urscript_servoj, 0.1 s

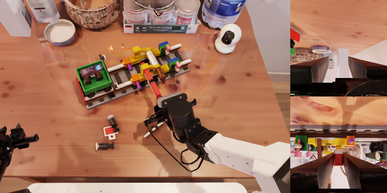R joints 39 91 35 24 15 6, 336 -67 90, 79 35 -51, -41 91 -1, 14. L joints 13 23 26 -39 1 -1, 206 349 150, 79 20 -58, -25 97 0, 34. Camera 3 -4 784, 45 -2 -90, 2 -100 3
servoj([0.6746, 1.5854, 0.6060, 0.4269, 0.2630, 0.1089]) # right
rq_move(214) # right
servoj([0.2212, 0.4038, 0.4594, -0.6760, 0.0108, -0.0125]) # left
rq_move(154) # left

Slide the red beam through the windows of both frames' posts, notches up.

servoj([0.6672, 1.6103, 0.6265, 0.4380, 0.2557, 0.1010]) # right
rq_move(255) # right
rq_move(155) # left
